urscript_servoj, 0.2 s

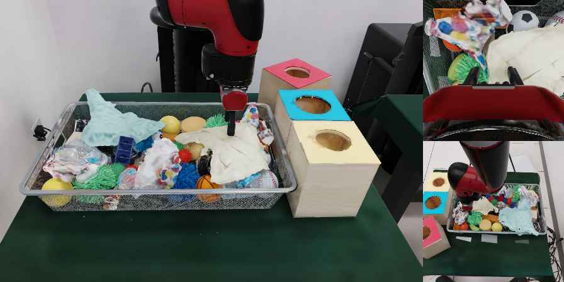R joints -12 -33 -2 106 5 18 -7, 558 33 96, 1 0 -100, 100 0 1, 46. Camera 1177 -68 521, -79 8 -61, 7 100 4
servoj([-0.2043, -0.5731, -0.0367, 1.8557, 0.0817, 0.3074, -0.1274])
rq_move(0)

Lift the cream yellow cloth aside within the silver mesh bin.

servoj([-0.2044, -0.5682, -0.0366, 1.8543, 0.0813, 0.3028, -0.1263])
